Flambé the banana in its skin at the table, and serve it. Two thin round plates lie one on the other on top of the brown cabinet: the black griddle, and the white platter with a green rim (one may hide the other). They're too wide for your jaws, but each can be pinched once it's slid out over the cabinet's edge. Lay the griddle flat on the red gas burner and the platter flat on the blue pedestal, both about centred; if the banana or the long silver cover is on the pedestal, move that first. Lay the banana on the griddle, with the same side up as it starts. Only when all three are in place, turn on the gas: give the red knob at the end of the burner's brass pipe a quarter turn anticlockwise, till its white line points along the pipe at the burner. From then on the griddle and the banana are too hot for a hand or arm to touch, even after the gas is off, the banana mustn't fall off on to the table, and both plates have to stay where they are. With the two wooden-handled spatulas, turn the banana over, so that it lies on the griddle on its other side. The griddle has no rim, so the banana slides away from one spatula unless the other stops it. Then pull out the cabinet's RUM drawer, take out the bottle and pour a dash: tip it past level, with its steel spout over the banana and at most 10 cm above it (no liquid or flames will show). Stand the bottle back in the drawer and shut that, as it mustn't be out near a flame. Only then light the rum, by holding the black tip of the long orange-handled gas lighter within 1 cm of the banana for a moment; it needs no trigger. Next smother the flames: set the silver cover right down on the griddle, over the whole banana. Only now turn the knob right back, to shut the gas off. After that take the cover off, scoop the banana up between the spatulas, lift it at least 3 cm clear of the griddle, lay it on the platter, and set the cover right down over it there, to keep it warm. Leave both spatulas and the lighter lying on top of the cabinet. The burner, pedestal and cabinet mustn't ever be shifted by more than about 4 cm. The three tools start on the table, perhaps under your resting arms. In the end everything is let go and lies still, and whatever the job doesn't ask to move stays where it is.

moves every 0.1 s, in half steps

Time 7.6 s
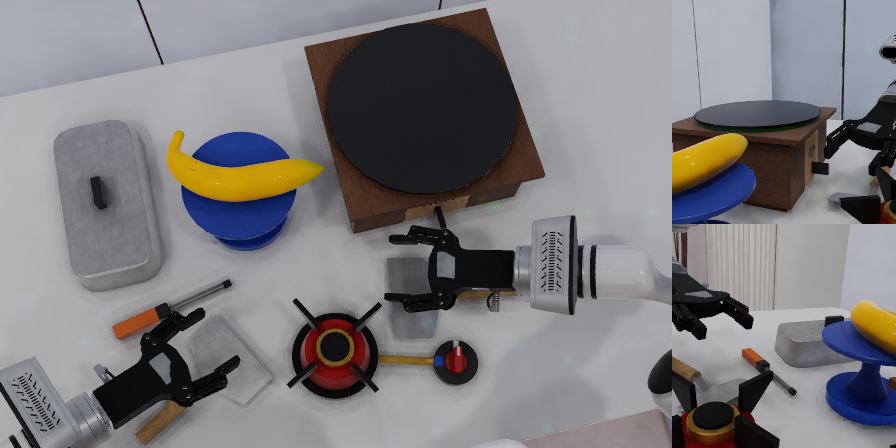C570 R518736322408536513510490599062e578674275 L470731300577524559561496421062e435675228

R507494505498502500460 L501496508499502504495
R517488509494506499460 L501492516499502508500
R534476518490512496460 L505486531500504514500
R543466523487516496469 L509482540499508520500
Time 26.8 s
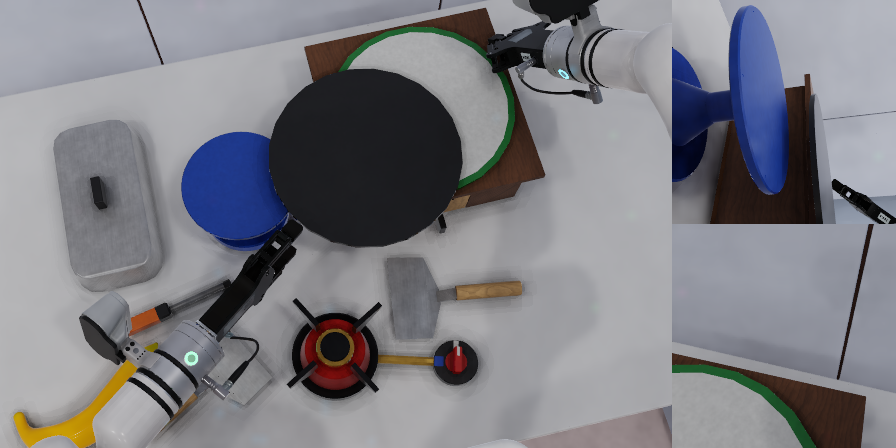C570 R551727392465577554584500554000e581658294 L490721326558520579516402513052e438678214

L509498508500494490500
L511498506500494490500e508502501
L506498503499496494500e498500502
hold
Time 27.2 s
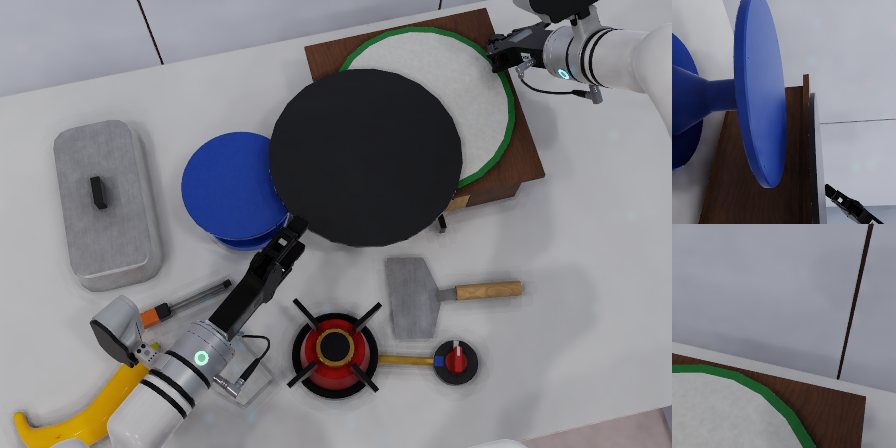C570 R551727392465577554584500554000e581658294 L492720327557518580510402514052e440679214

L496500501
hold
hold
hold
L504508503500500500474
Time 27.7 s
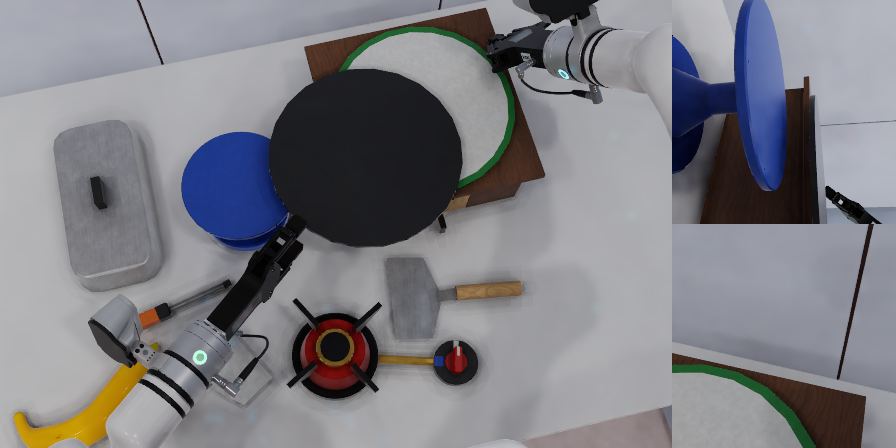C570 R551727392465577554584500554000e581658294 L492721327557518580511402514048e440679215

L507518505500500500474
L517522517500500498483
L524518524
L523506518
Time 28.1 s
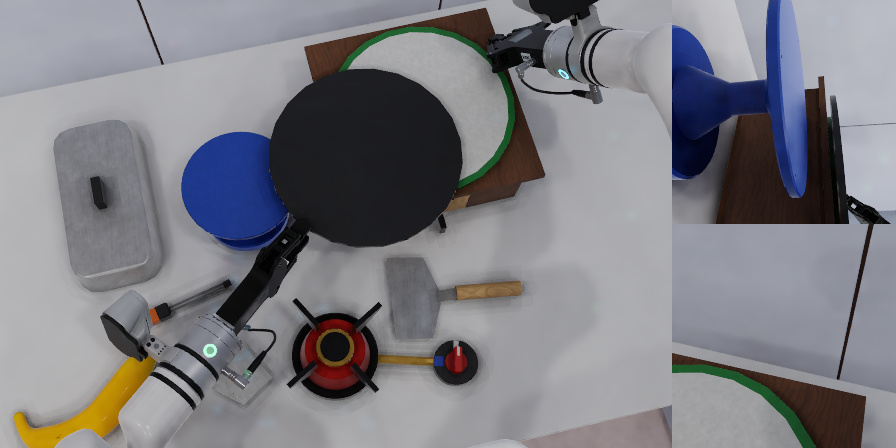C570 R551727392465577554584500554000e581658294 L494725330557518581511402514027e444680219

L520500515
L515502517e498496522
L515502517e496496524
L510502516
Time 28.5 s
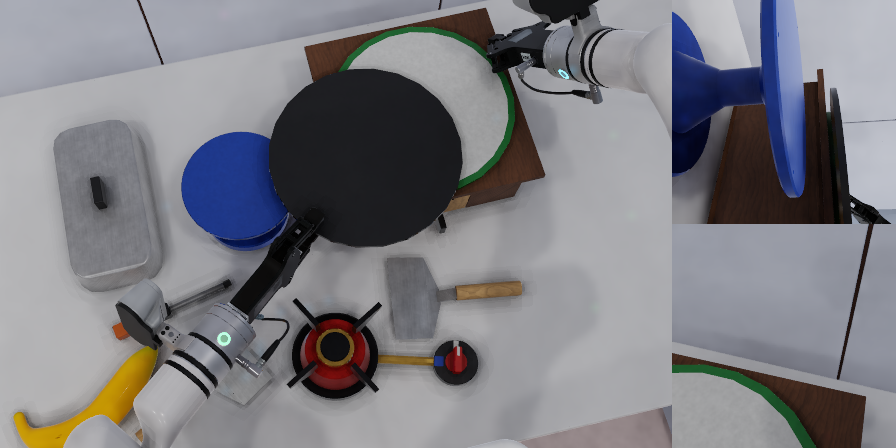C570 R551727392465577554584500554000e581658294 L497726333557517580510401514027e445679224

L504504511
L511500510
L510500512
L512500512
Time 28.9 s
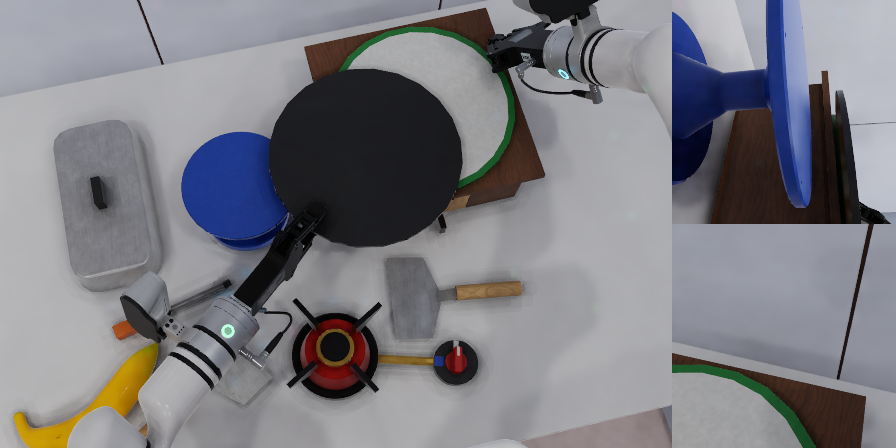C570 R551727392465577554584500554000e581658294 L498727336557518581510402514027e446679226

L509498508
L506498503
Le491498503
Le491498503
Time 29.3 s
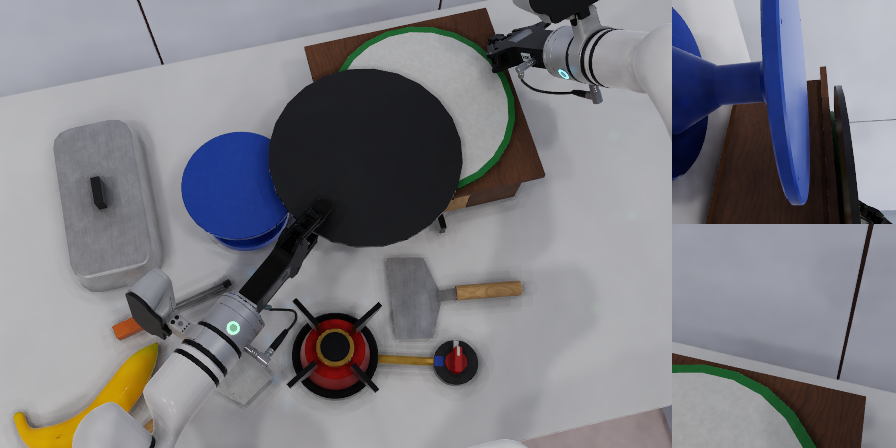C570 R551727392465577554584500554000e581658294 L499726336557517580510401514027e446679228

hold
hold
hold
hold
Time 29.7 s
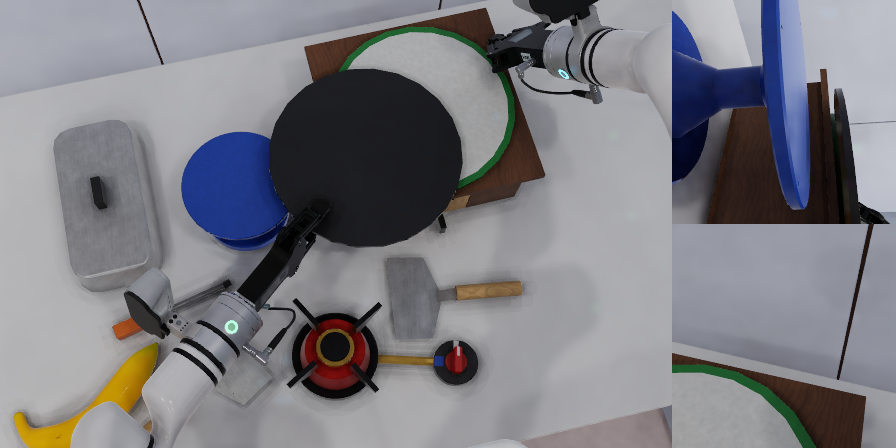C570 R551727392465577554584500554000e581658294 L498726336557517580510401514027e445679228

hold
hold
hold
L500500500500500500473
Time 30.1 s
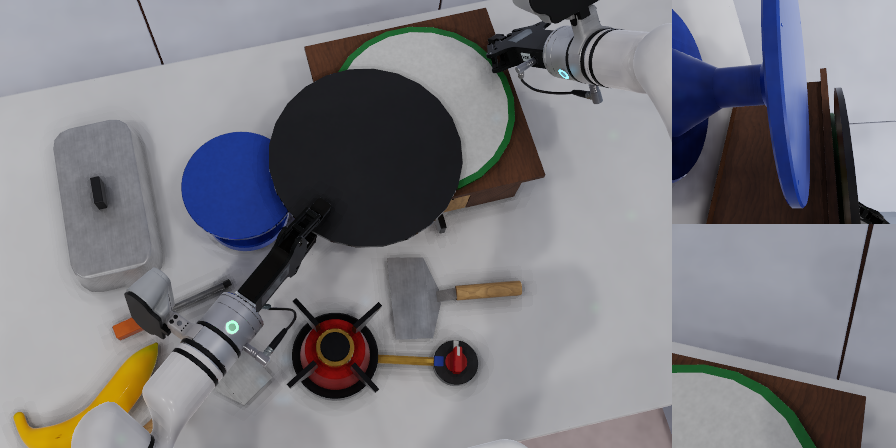C570 R551727392465577554584500554000e581658294 L499726336557517580510401514021e445679228

L500500500500500500473
L500500500500500500485
L500502500500500502492
L500502500500500502492
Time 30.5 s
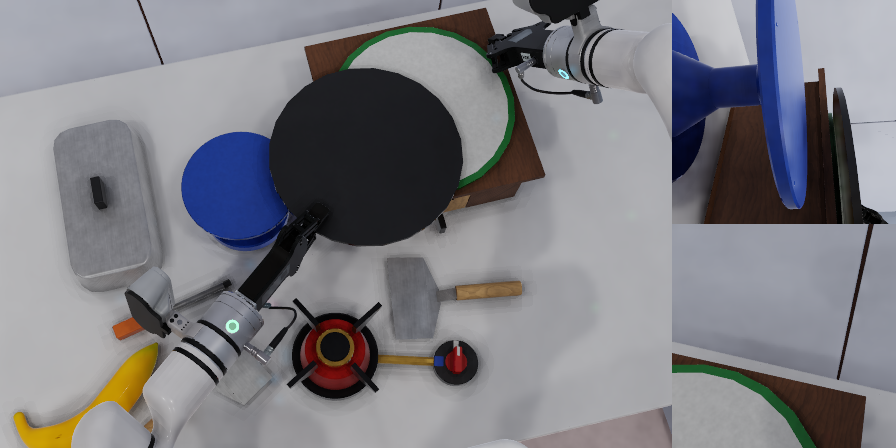C570 R551727392465577554584500554000e581658294 L499726337557517580510401514009e445679228

L500504498500500500492
L498498498
L500494500
L500482500502500498492
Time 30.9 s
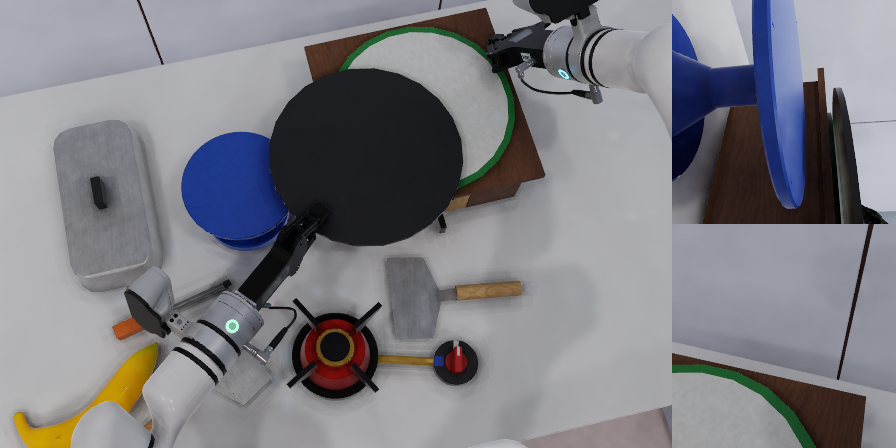C570 R551727392465577554584500554000e581658294 L499725336557517580510401514008e445679227

L500470500505500497492
L497462495507500497493
L496460489507500497494
L488466465508500499495
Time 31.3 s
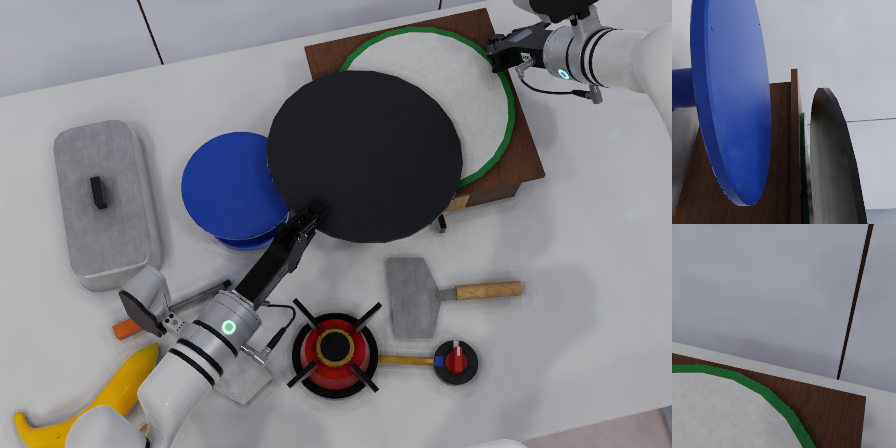C570 R551727392465577554584500554000e581658294 L498718335557513581509401510005e442679222

L485464447512500502500
L481472434511500506500e471494430
L479480430509500506496e473490431
L473484431507500505496
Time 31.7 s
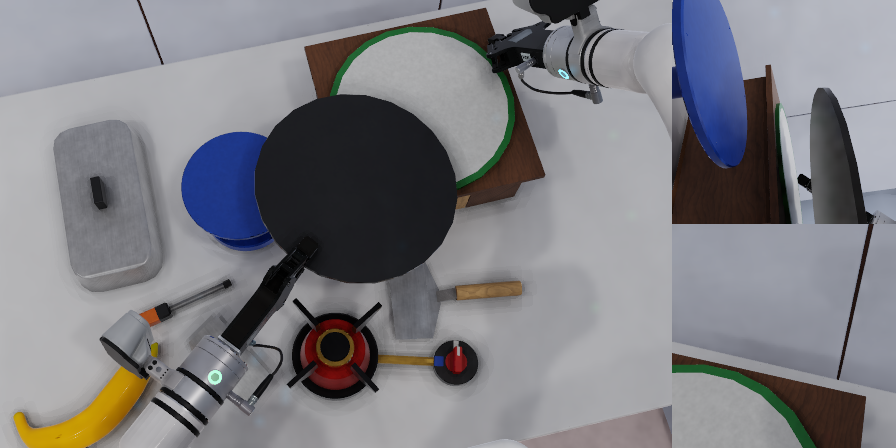C570 R551727392465577554584500554000e581658294 L495714322557510581514401503005e438678210

L483488459506500503496
L489488456506500501496
L488484441508500503496
L486486427508502503496
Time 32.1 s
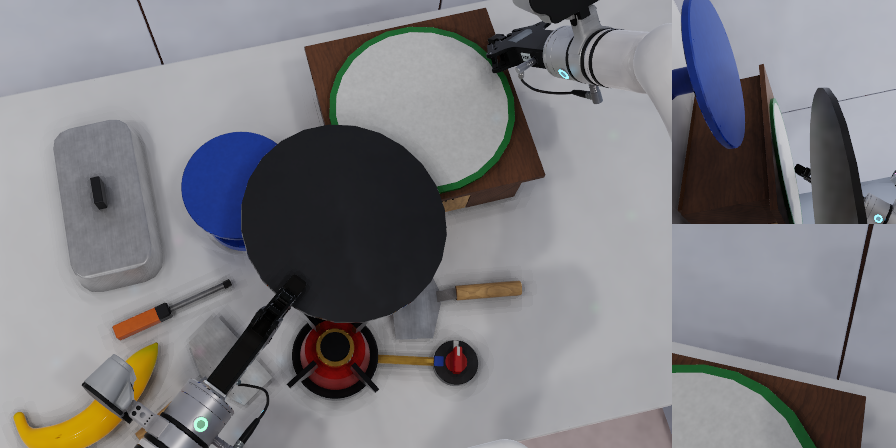C570 R551727392465577554584500554000e581658294 L492714311557510581518402499005e437676199

L489490456506502501496
L493500454
L496504440501500496496
L493512430497500493496
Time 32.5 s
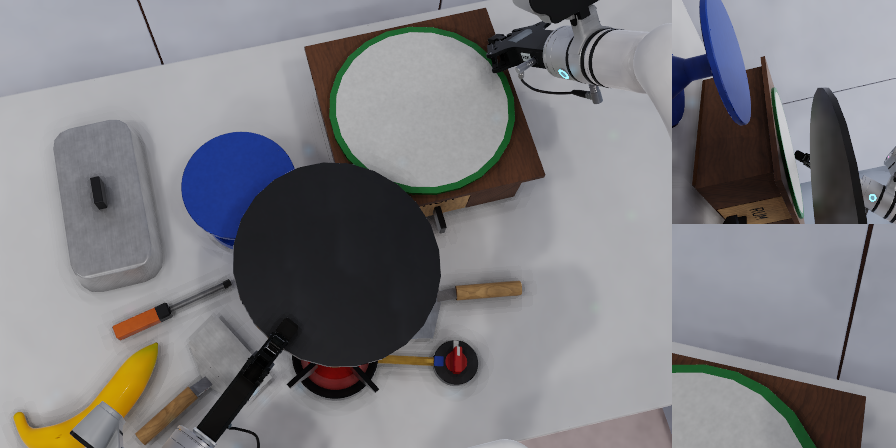C570 R551727392465577554584500554000e581658294 L491716300558509581518402499005e438674192

L495518432493502491496
L498522437492502488496
L500524441492500487496
L500510465495500491496
